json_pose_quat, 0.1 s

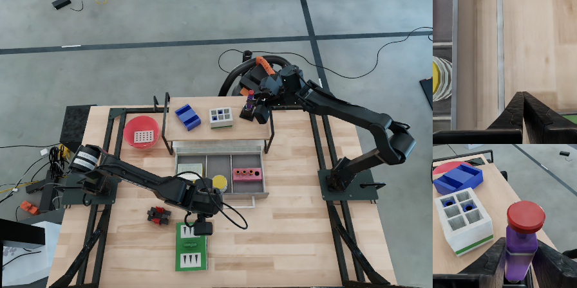R 260 -125 245, 35 78 -51, 91 -41 0, 20. L -108 24 102, -1 -42 -91, -100 1 1, 0. Camera -291 -10 1029, 43 2 -90, -2 -100 -3
{"right": {"position": [0.260, -0.125, 0.245], "rotation": [0.269, -0.732, -0.470, -0.414], "gripper": 0.020}, "left": {"position": [-0.108, 0.024, 0.102], "rotation": [0.156, 0.689, -0.692, 0.149], "gripper": 0.000}}

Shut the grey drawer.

{"right": {"position": [0.260, -0.125, 0.239], "rotation": [0.270, -0.730, -0.472, -0.414], "gripper": 0.000}}
